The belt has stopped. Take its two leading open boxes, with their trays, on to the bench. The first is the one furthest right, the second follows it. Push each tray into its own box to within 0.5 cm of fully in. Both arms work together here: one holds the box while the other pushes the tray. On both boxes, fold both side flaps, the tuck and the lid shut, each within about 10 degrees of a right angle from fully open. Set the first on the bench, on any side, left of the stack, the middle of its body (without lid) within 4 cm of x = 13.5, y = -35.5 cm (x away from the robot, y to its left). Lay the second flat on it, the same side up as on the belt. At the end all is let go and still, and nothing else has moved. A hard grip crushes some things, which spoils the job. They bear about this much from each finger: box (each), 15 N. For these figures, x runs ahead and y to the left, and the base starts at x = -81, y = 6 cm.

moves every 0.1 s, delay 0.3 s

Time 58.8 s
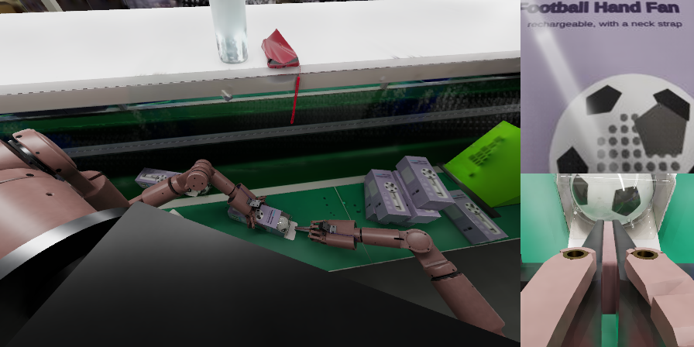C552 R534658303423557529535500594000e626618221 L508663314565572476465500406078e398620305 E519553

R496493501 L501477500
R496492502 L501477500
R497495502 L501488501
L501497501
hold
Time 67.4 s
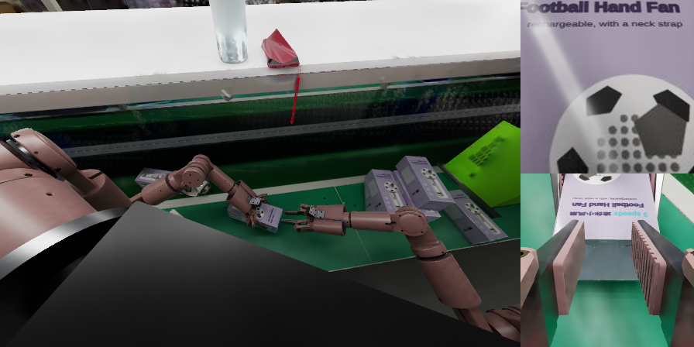C552 R520641309423557529535500594032e616618234 L509659313565571475464500407078e399620306 E520553

R499501500500500500512
R499500500500500500517 L500500500500500500514
R499500500500500500512
R499501500500500500517 L494482502
R500501501501500500512 L488465505
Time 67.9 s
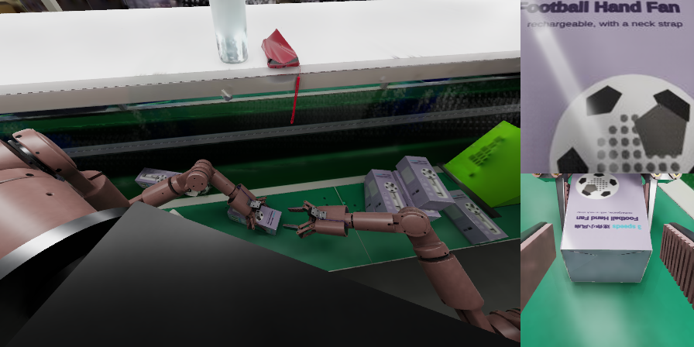C552 R521642308423557529535501594061e617618233 L508664313565572475465499406078e398620305 E520553

R490502504500500500507 L486463507
R481503507 L485466507
R478502508 L467478514501498500500
R478503508 L450490522503497499500
R478503507502500497500 L443498524503497500500
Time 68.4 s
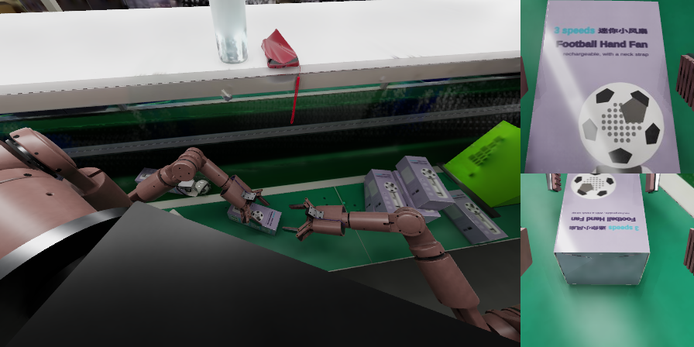C552 R518643310423558529536500593080e614618234 L503650315565572475465499406080e395618309 E520553

R478504507503500493500 L441501524502496501500
R478505507502501492500 L441501524503496500500
R477504506502501493500 L442501524503496500500
R477504506503500493500 L441502524502495501500
R478504506503500492500 L441502524503495501500
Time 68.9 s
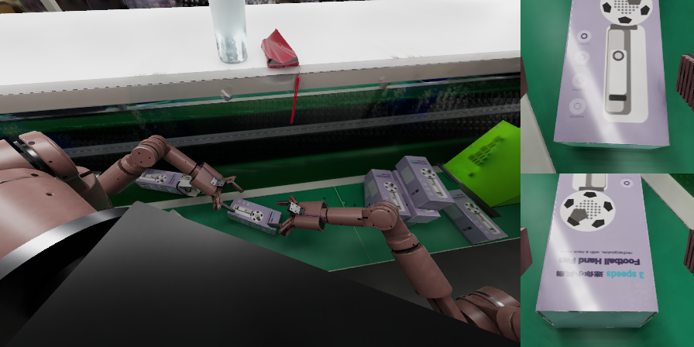C552 R508645314427561531536496593080e605617239 L479645325567572481469503405080e374612309 E519553

R477504507503500492500 L441501524503496500500
R477504507503500493500 L441501524502496500500
R487502503501500496500 L442500525502495500500
R496499500 L442499524502495500500
L442501524503496500500
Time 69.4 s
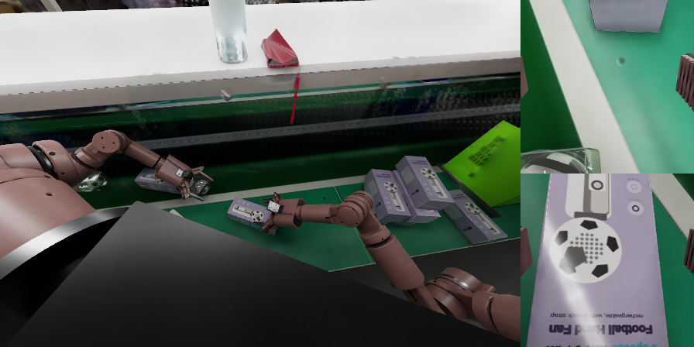C552 R495649318439571535536486592080e590613245 L445645339569572490476510403080e351597297 E519553

L443501525503496500500
L454504520501497500500
L464507516
L466511514
L466513514
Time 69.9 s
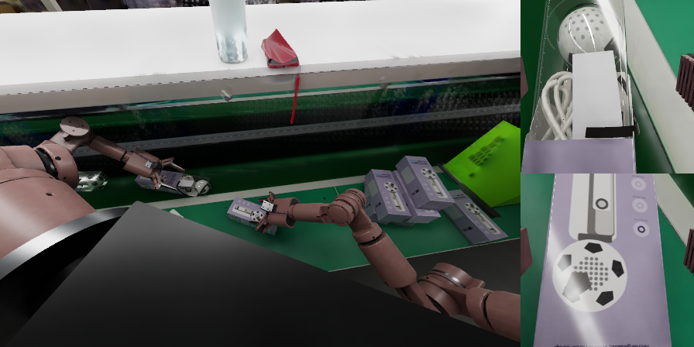C552 R492649318440572535535484592080e586611246 L414645352569572498483515403080e345590291 E519553

L482507508
L497501503
hold
hold
hold
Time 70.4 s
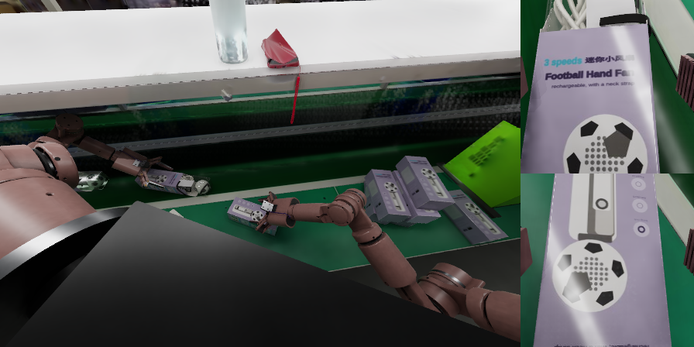C552 R492649318440572535535484592080e586611246 L399651358569572499483514402080e344588295 E519553

L500499502
L501499505501500499500
R500504499 L501502503
R501508498 L500504501
R501509498 L500505500
R501507498 L501504500
R502506502 L501504503
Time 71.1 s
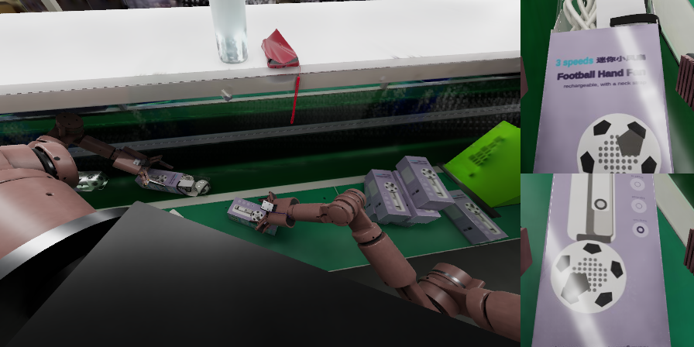C552 R492650318440571535535484592080e587611246 L399650359570571500483516403080e345588296 E519553

R502506506 L501505507
R503505507 L501505507
R502507504498500501500 L501507504498501500500
R501509501496500502500 L500509501496501501500
R500506500 L500505501
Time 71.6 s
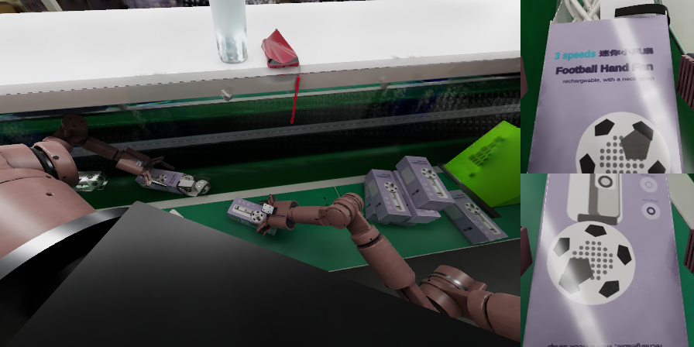C552 R493654318440572535535485592080e587612245 L400653361570571500484516403080e346589298 E519553

R500506500496500501500 L501505500496501500500
R500508499494500502500 L500509499493502501500
R500508500494501503500 L500509500493503502500
R500505500496500501500 L501504500496502501500
R500504500498500500500 L501504500
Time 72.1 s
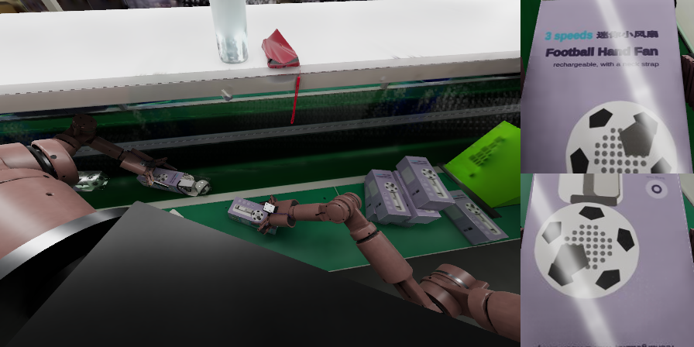C552 R493658319438573530535492593080e588612247 L400657362569572493482508402080e347589304 E519553

R499505500 L500508500499500500500
R500506499498500501500 L500509500498500500500
R500506499 L500509500498500500500
R500504500 L500506500
R500500500499500500495 L500501500499500500495
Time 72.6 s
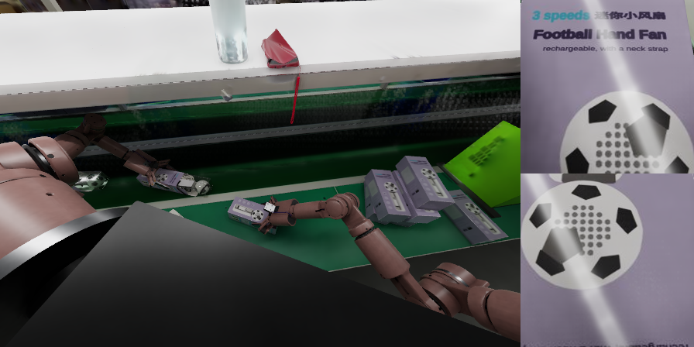C552 R494661319437573526536498593080e587611248 L400661361568572487480502402080e348588310 E519553

R500499500500500500495 L500499500500500500495
R500500500500500500495 L500500500500500500495
L500500499500500500506
hold
hold
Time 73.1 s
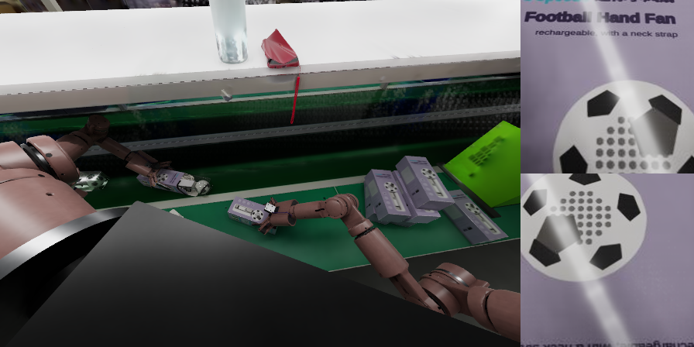C552 R494663319437573525536500593078e587611248 L400663361568572486479500402079e349589311 E519553

R500500500500500500507
hold
R500494500 L500495500
R500488500 L500490500499500499500
R507483501 L500484500499500498500
R513479502 L500477500500500498500
R522483504501504500500 L505470499500499498500
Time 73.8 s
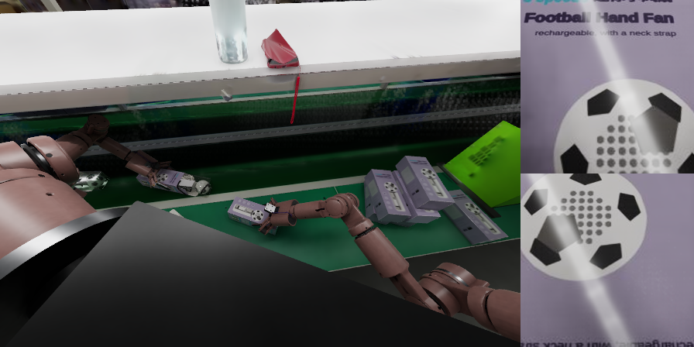C552 R494662319437574524536500593078e587611248 L400662361568572486479500402078e349588311 E519553

R528489504501509500500 L509465499
R532495502500514500500 L521471493500501499500
R535499502500518500500 L533477486
R537500502500519500500 L543489480500502499500
R537499501500519500500 L551499477500503499500
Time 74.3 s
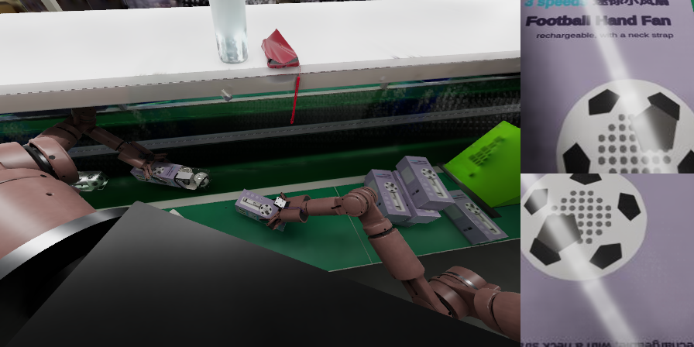C552 R504652320439573531545500589078e592613246 L404647360571569485480500402078e347586309 E519553

R537499501500519500500 L554501475
R537500501500519500500 L554501474501503500500
R538501501500519500500 L554501474501504500500
R537500502500519500500 L554500475500503499500
R536500502500519500500 L554500474
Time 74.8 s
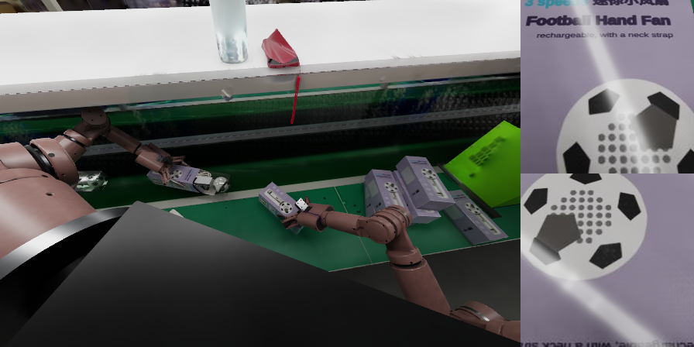C552 R524652322454573551575500566078e596619231 L429643349570569483477500403078e350593304 E519553

R536500502500519500500 L554500474500503499500
R539501503500517500500 L554500474500504499500
R543501505500515500500 L554500475500503500500
R545501506500514500500 L554499475500503500500
R545502507500514500500 L555499475500503499500
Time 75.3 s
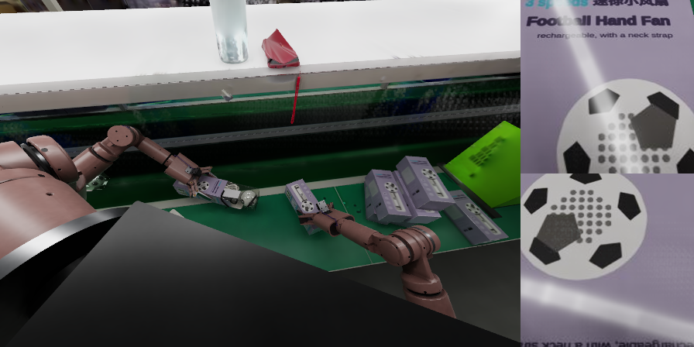C552 R546652323476573564594500535078e593621219 L459644336570569480473499404078e359602306 E520553

R546503507500514500500 L556499475501503499500
R546503507500514500500 L555499474501503499500
R546503508500515500500 L555501474500503499500
R546503508500515500500 L554505475499503499500
R533509505500510500500 L538514482500502500500
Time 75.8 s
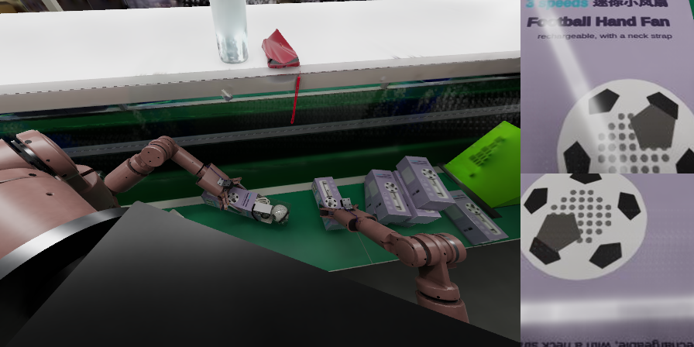C552 R570653327494573568600501508078e593621215 L488645323568569477469500405078e380613311 E520553

R520514503500505500500 L521522489
R509516501 L509527495500500501500
R502516500 L501531498
R500513499 L499523499501500502500
R500509500 L499515499
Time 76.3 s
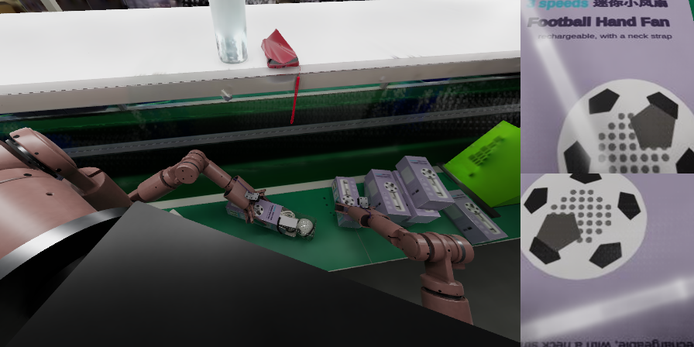C552 R588658330507573568599501488078e593621214 L508653314567570476466500406078e397619309 E520553

R500504500 L501507500
L500502500
hold
hold
R501500500500500500514
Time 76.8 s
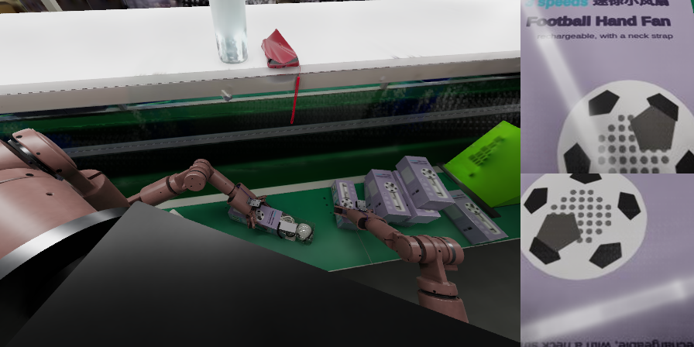C552 R589663330508573568599501488078e594621212 L509662313566571476466500406078e397620306 E520553

hold
hold
hold
hold
hold
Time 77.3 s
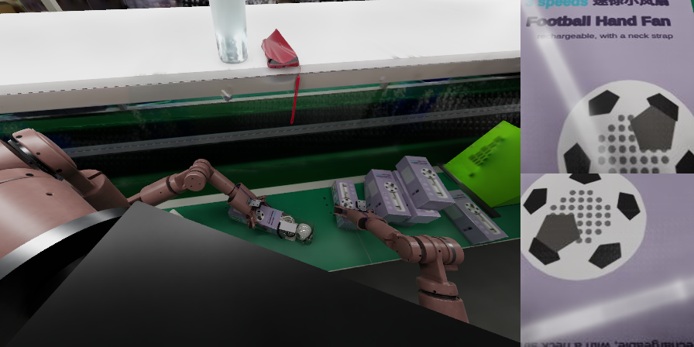C552 R589663330508573568599501488080e594621213 L509662313566571476466500406078e397620306 E520553

R500483498
R499466495
R498463494
R496465494
R489477490502490501490
R484488486503480502490
R484497481503477501481
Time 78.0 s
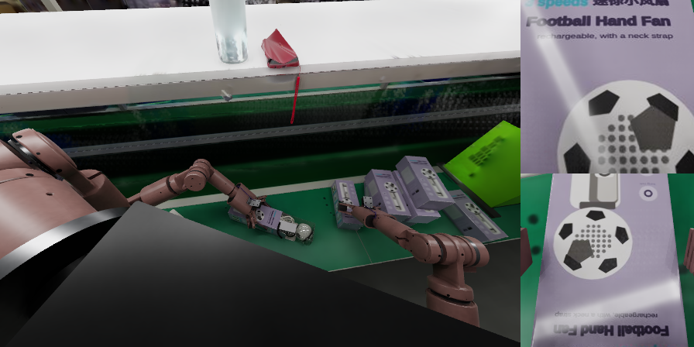C552 R588650327508573568599500489080e594621214 L509662313566571476466500406078e397620306 E520553

R482501480504476501487
R482504478503476502481
R481504478503476502487
R481503478503476501481
R481504478503476501487
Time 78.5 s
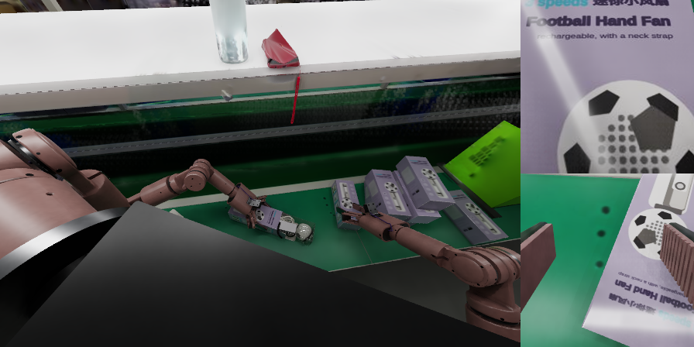C552 R578645320481569570597504523059e611622209 L509662313566571476466500406078e397620306 E520553

R481504479503476501481
R481503478503476501487
R481502479503476502481
R480503479502476502488
R481505482503477502482
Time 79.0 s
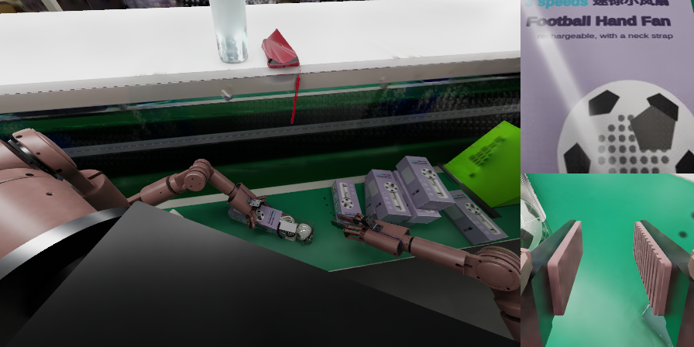C552 R565646307445562556572503569027e638614205 L509662313566571476466500406078e397620306 E520553

R483507485503478502488
R488513491501488501500
R492518498
R492521499
R494524501
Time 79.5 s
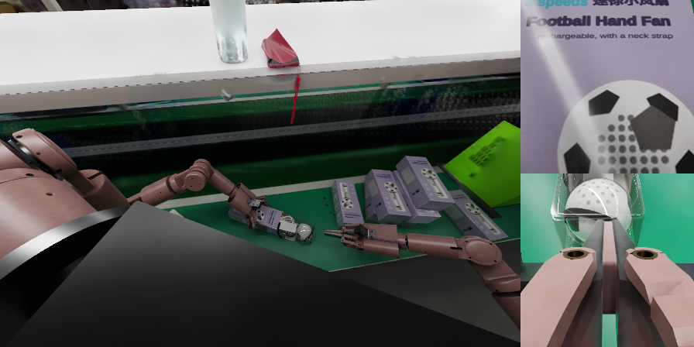C552 R556648297424558531538500593000e646609213 L509662313566571476466500406078e397620306 E520553

R497513501
R499502500
hold
hold
R487500504 L500501501
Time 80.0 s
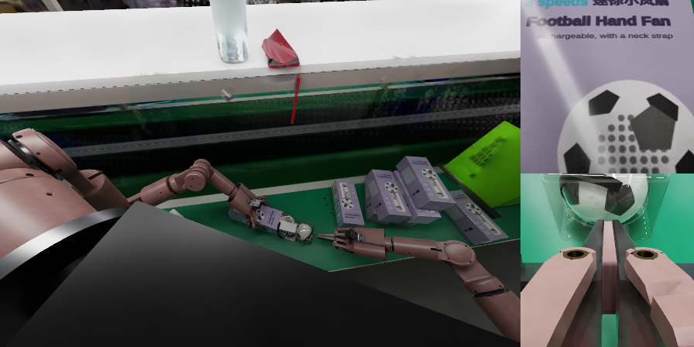C552 R553658297424558529536500593000e641612212 L509662313566571476466500406078e397620306 E520553

R475500509 L500502501500501501500
R471498510
R470499510 L500502500
R481499507
R494498503
R497499501
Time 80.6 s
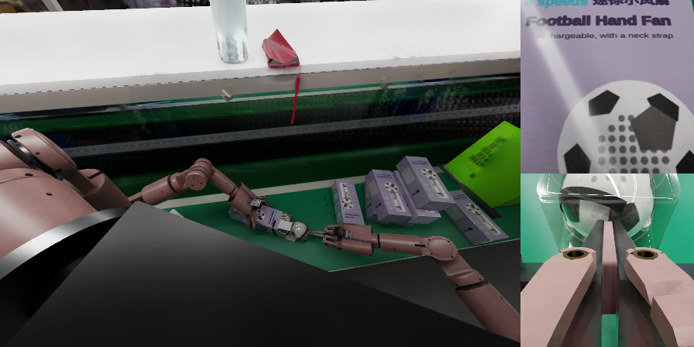C552 R543659300424558529536500593000e634615217 L509662313566571475465500406078e397620307 E520553

R497500501
R497500501
R498500501
R497499501
R497500501
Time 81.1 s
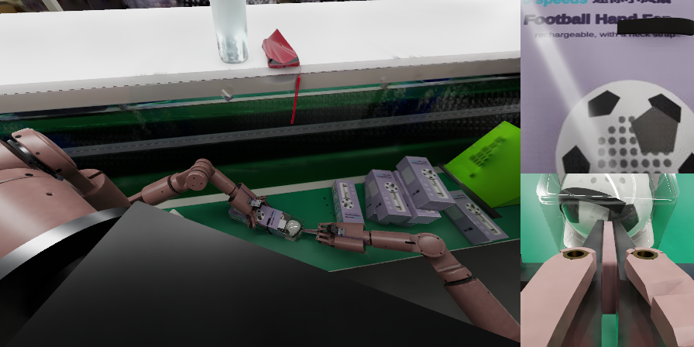C552 R539658302424558529536500593000e631616219 L509662313566571475465500406078e397620307 E520553

R497500501
R497499501
R498500501
R498500501
R498500500
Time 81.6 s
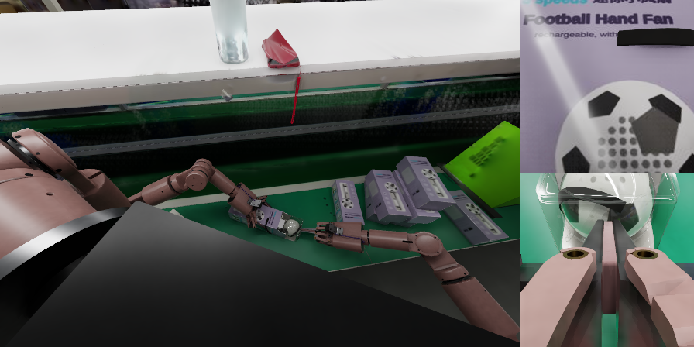C552 R538659302424558529536500593000e630617220 L509662314566571475465500406078e397620307 E520553

R498499500
R498499500
R498500501
R498500501
R498500500
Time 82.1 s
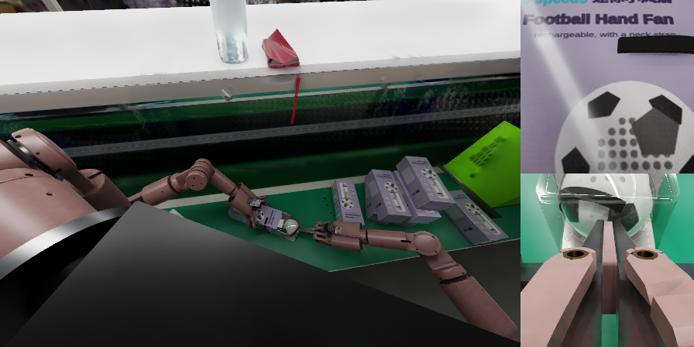C552 R537659303424558529536500593000e629617220 L509662314566571475465500406078e397620307 E520553

R498500500
R498500501
R498499501
R498499501
R498500500
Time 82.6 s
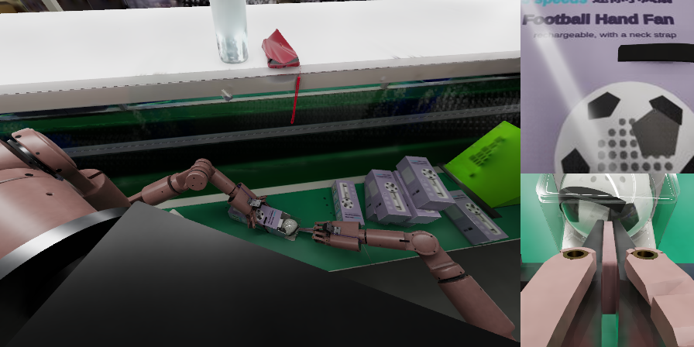C552 R536659303424558529536500593000e628617221 L509663314566571475465500406078e397620307 E520553

R497500500
R497500501
R498499501
R498499501
R498500500
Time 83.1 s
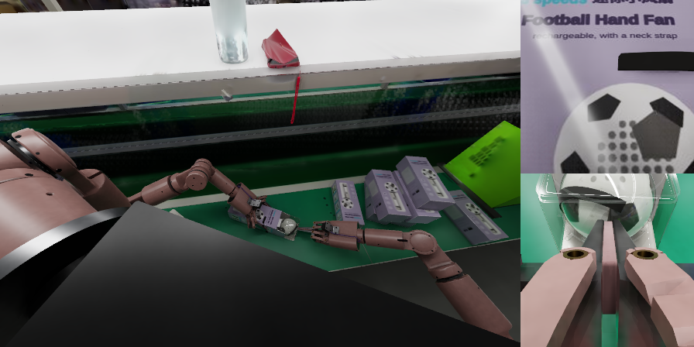C552 R535659303424558530536500593000e628617221 L509663314566571475465500406078e397620307 E520553

R498500500
R498500500
R498500500
R498499501
R498500501
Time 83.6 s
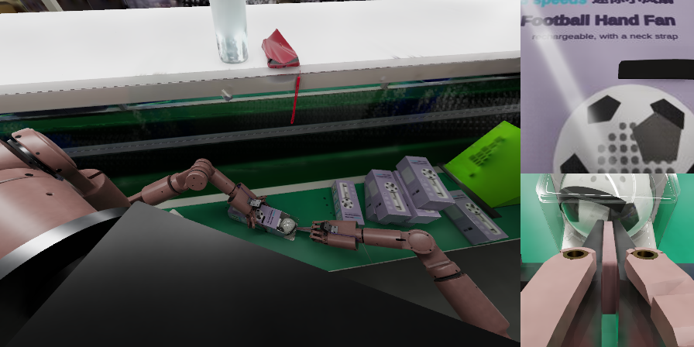C552 R534659304424558530536500593000e627618222 L508663314565571476465500406078e397620307 E520553

R498500501
R498499501
R498499500
R498500500
R498500501
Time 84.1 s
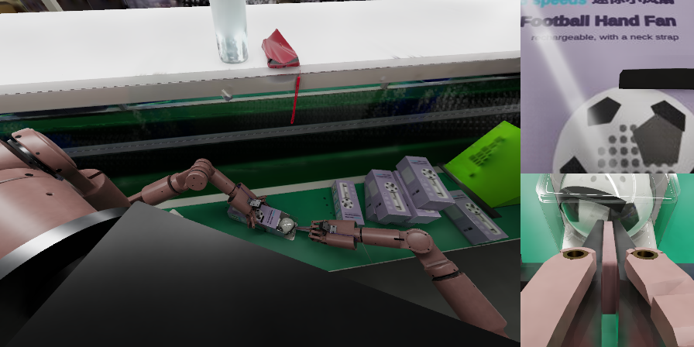C552 R533659304424558529536500593000e626618222 L508663314565572476465500406078e397620307 E520553

R498500501
R498500500
R498500500
R498499501
R497499501
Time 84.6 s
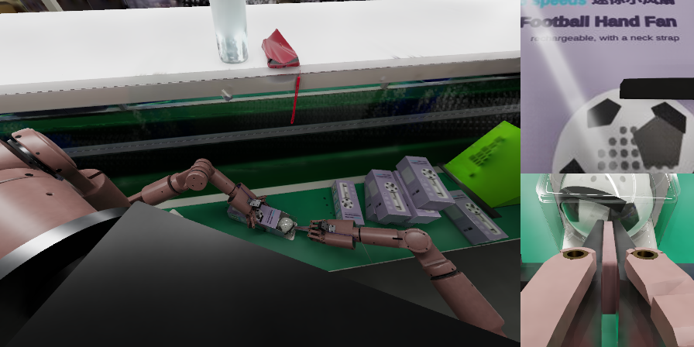C552 R532659304424558529536500593000e626618222 L508663314565572476465500406078e397620307 E520553

R497500500
R498500500
hold
R498500501
R498500501
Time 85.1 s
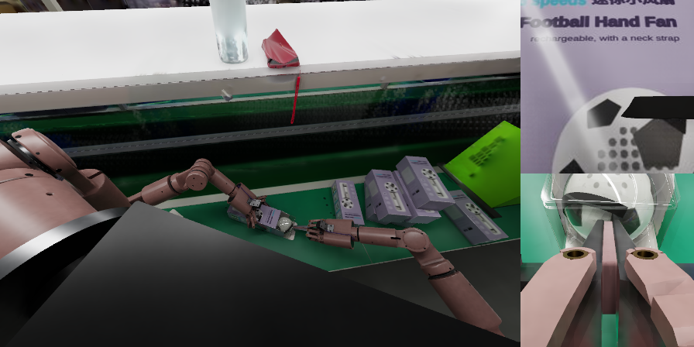C552 R531658305424557529536500593000e625618223 L508663314565572476465500406078e397620307 E520553

R498500500
R498500500
R496500502
R493499503
R492499503
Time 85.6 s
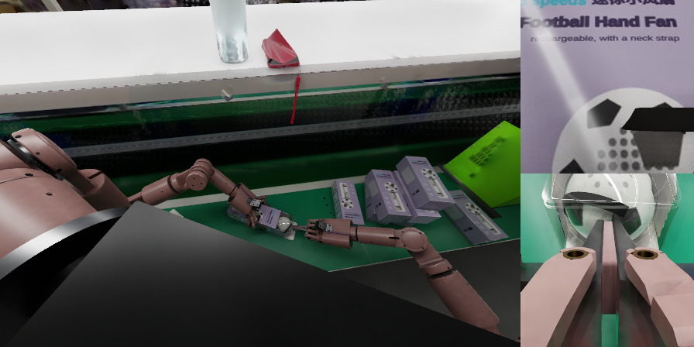C552 R530658305424557529536500593000e624618223 L508663314565572476465500406078e397620307 E520553

R493500503
R510499496
R526498490
R532500488 L500490500
R532500488 L500480500
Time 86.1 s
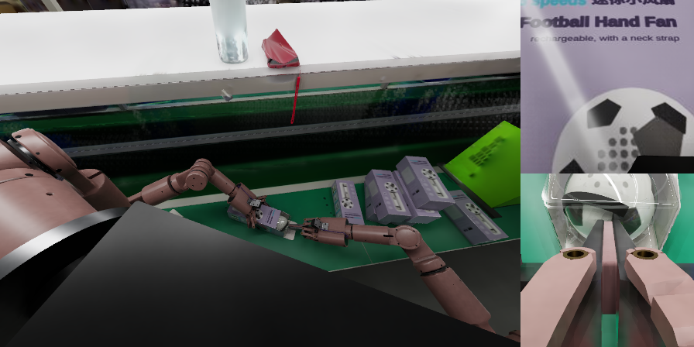C552 R527658306423557529536500593000e622618224 L508663314565572476465500406078e397620307 E520553

R517497494 L501477501
R501494500 L501478501
R496492502 L501478500
R495492502 L500478500
R497496501 L501487501
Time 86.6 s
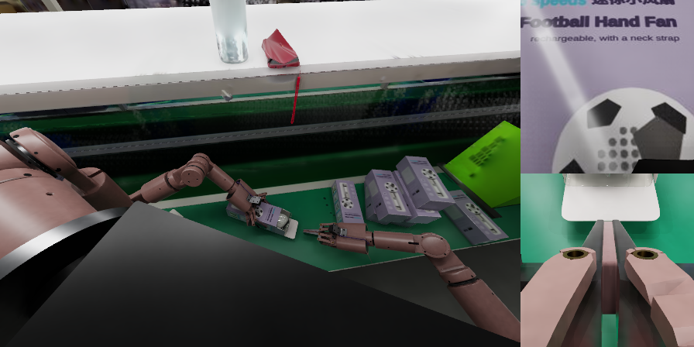C552 R540657301424558529536501593000e632616219 L508656314565572475465499406078e399619309 E520553

L501497501
hold
hold
hold
R498507501
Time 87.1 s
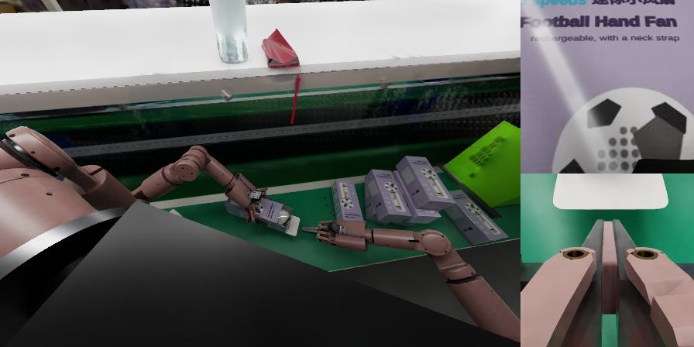C552 R538654302424557529536500593000e631616220 L509649314565572475465500406078e401618312 E520553

R496514503
R493507503
R492499503
R492494503
R493490503
R493490503
R493490503
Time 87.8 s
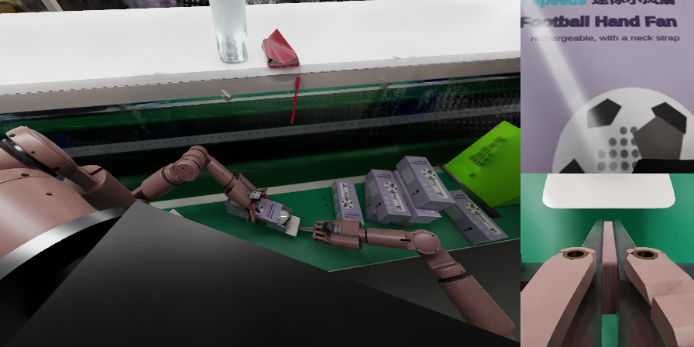C552 R535657303424557530536500593000e628617221 L509649314565572475465500406078e401618312 E520553

R491487504
R488485505
R488485504
R490486504
R485491506
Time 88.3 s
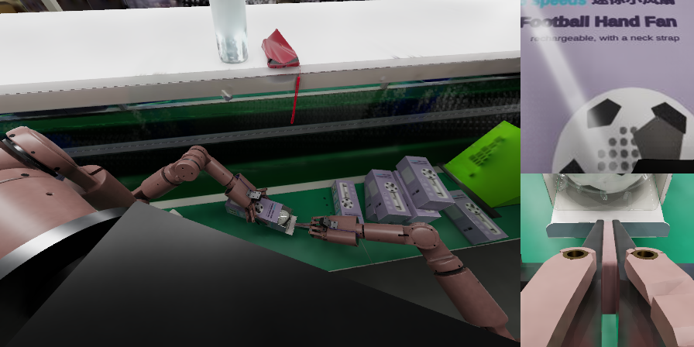C552 R531651305424558529536501593000e626617225 L509649314565572475465500406078e401618312 E520553

R479495508
R476495509
R476495509
R483497506
R489499503
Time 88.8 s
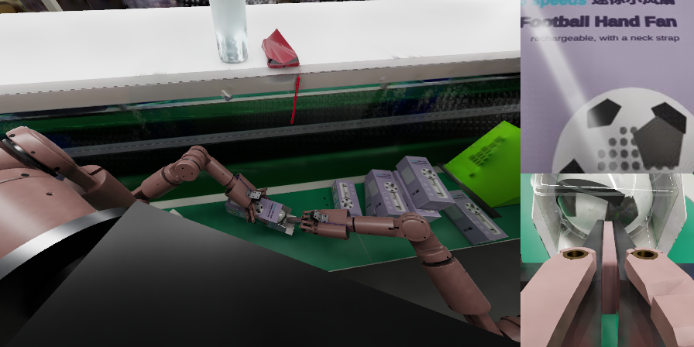C552 R524646308424558530536500593000e620618231 L509649314565572475465500406078e401618312 E520553

R495500502
hold
R510499497500500500514
R520499493500500500514
R523501492500500500526
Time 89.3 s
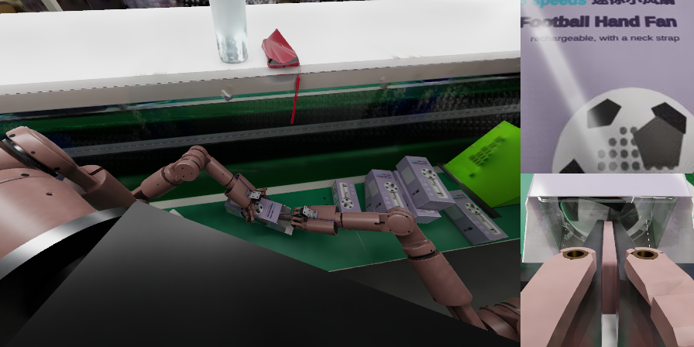C552 R516645311424558529536500593000e615618234 L508649314565572475465500406078e400618312 E520553

R523501492500500500517
R518501494500500500540
R513501497500500500540
R505500499500500500540
R499500501500500500524
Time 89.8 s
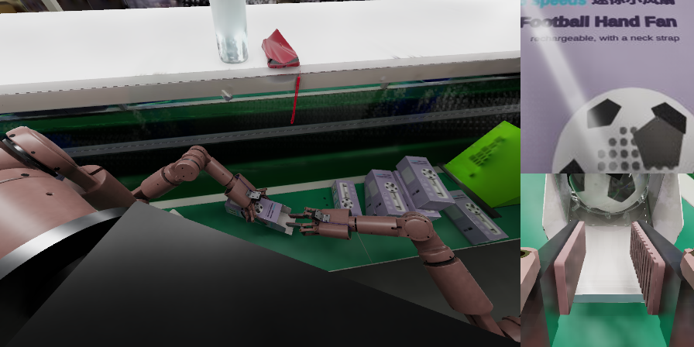C552 R525644307423557529535501593032e621617231 L508649314565572475465500406078e400618312 E520553

R497500502500500500512
R496500501
R497500500
hold
hold
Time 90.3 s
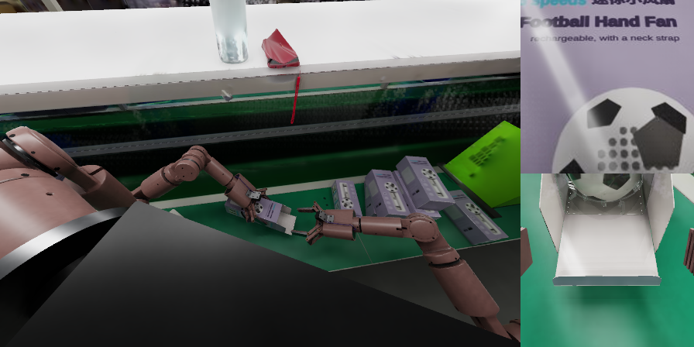C552 R527645307423557529536500593080e623617230 L508649314565572475465500406078e400618312 E520553

hold
R496501501
R492502502
R485501505
R480499507
R485498505
R492499503
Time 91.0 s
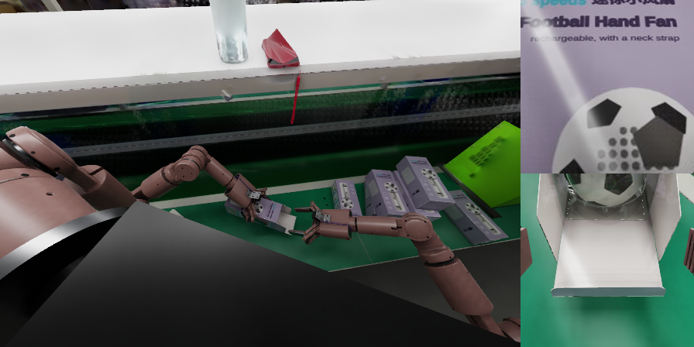C552 R524645308423557529536500593080e621618231 L508649314565572475465500406078e400618312 E520553

R496500502500500500460
R497500501500500500460
R497500501500500500460
R497500501500500500473
R498499501500500500488
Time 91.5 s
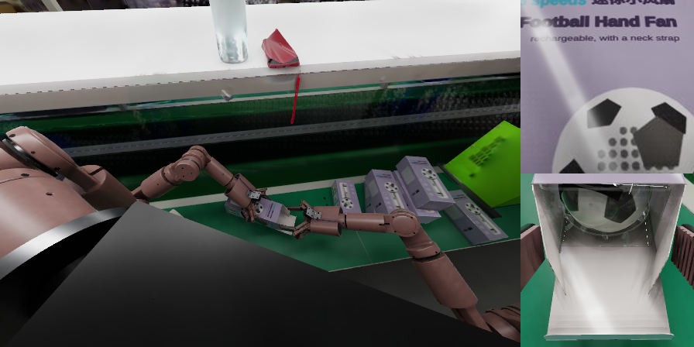C552 R518645310423557529536500593060e616618234 L508649314565572475465500406078e400618312 E520553

hold
hold
hold
R515501494500500500488
R530501489500500500488
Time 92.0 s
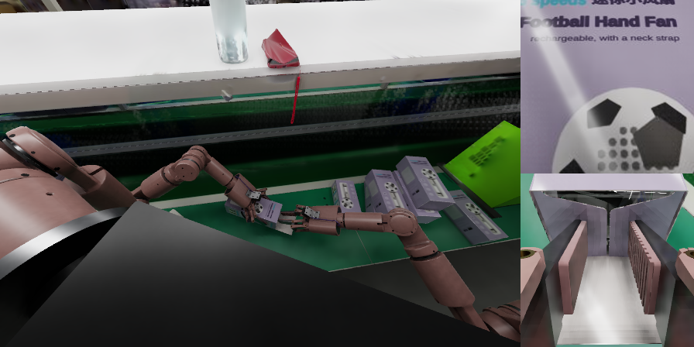C552 R517645310423557529536500593024e615618234 L508649314565572475465500406078e400618312 E520553

R535504488500500499481
R534505488500500499487
R525516491
R516526494
R506528497
R499528500
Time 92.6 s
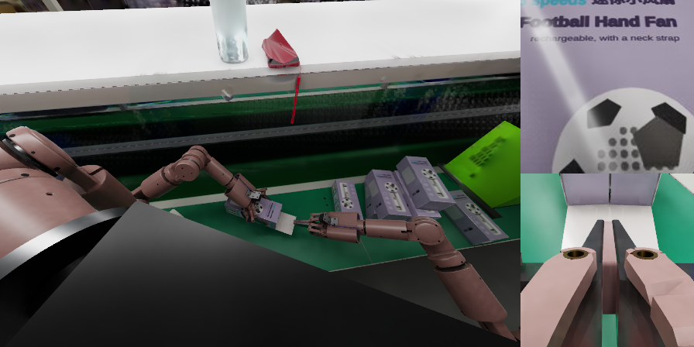C552 R530646305423557529535500594000e625617227 L508649314565572475465500406078e400618312 E520553

R491513503
R483499505
R487486504
R494477502
R493476504
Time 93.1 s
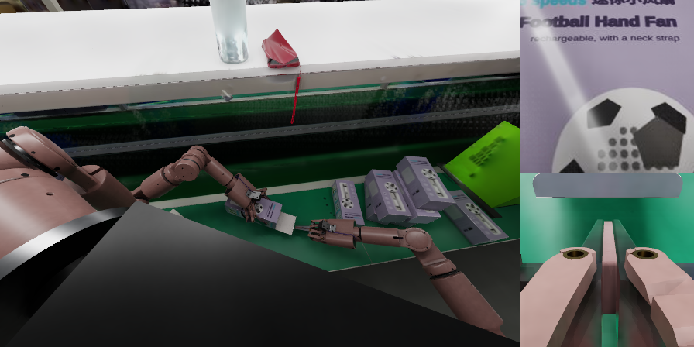C552 R532658305424558529536500593000e625618223 L508649314565572475465500406078e400618312 E520553

R490477505
R486480506
R482484507
R484489507
R486494505
